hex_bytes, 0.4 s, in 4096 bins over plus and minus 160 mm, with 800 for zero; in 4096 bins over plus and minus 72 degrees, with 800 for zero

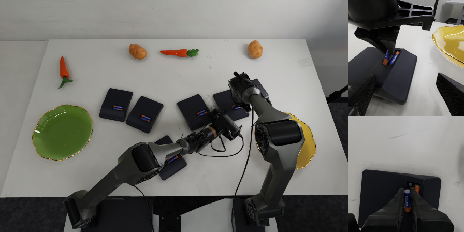R 295 812 428, 29 94 16, 44 2 -90, 9. L 253 820 350, 76 32 57, 60 1 -80, 93. Camera 857, 0 91 41, 100 0 0

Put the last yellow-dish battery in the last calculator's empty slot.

7FB7FA80280780B7FAC26800800800800800800114
